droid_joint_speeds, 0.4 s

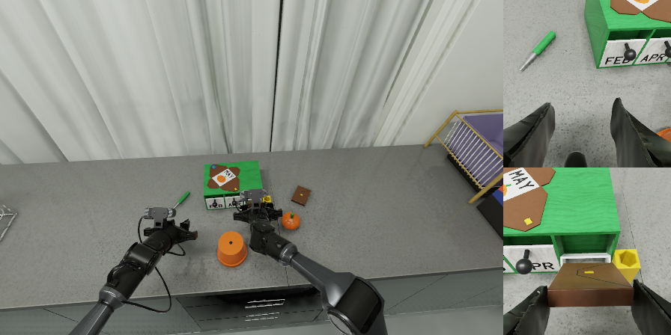R joints 40 97 -75 -56 39 78, 421 -72 126, 82 2 -57, 2 -100 0, 58. L joints -23 72 -56 15 27 -29, 356 170 149, 77 -18 -61, -18 -98 7, 39. Camera -50 -27 854, 66 -4 -75, -7 -100 0

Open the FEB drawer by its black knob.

[-0.05, -0.13, 0.10, 0.12, -0.05, -0.15, 0.52, -0.20, 0.59, -0.50, 0.24, 0.22, -0.34, 0.62]
